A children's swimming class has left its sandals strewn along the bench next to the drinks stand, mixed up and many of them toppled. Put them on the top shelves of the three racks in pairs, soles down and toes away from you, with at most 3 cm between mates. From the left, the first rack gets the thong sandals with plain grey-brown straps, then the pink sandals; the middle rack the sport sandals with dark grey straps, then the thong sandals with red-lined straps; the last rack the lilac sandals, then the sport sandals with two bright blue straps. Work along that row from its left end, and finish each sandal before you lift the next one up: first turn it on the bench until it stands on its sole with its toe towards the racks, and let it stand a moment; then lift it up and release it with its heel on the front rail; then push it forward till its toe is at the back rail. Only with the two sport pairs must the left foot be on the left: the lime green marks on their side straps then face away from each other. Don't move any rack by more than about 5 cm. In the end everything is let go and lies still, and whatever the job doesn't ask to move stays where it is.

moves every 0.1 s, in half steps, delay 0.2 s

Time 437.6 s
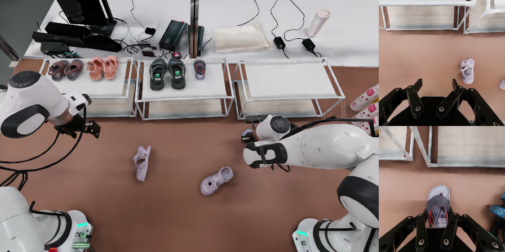C562 R580747356499597526600499508059e599596273 L396690338501600500600499500083e335590239

R494498519499506502527
R495496520500506500520
R495496515500504500506
R497500507
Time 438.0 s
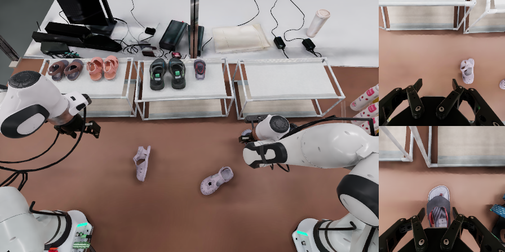C562 R579746357498597526600500506086e599596274 L396690338501600500600499500083e335590239

hold
R502506496
R502504496
hold
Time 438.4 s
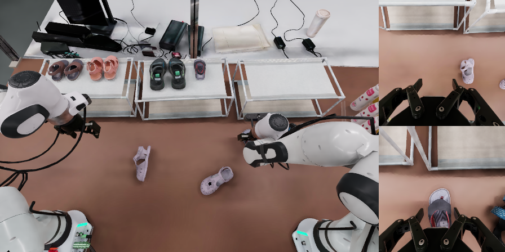C562 R578746358499597526600500505085e599596274 L396690338501600500600499500083e335590239

hold
hold
hold
hold
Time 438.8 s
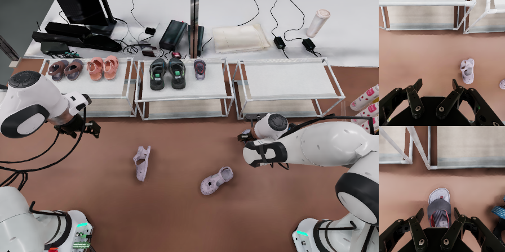C562 R578747358499597525600500505085e599596274 L396690338501600500600499500083e335590239

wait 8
R501500498497498501500
R502500496496496500500
R501504494491494500500
R500506491487490501500
R498504490487490501500
R497502492488490501500
R495500496493490501500
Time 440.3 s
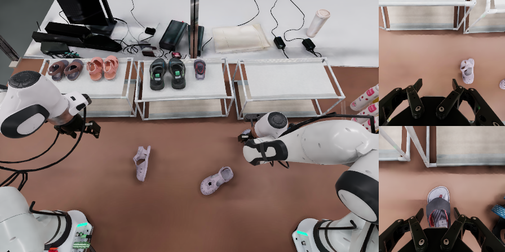C562 R579748357499598520600499506085e600596275 L396690338501600500600499500083e335590239

R495498496497492501500
R495498496499492502460
R495498496499494502460
R495498496499494502460
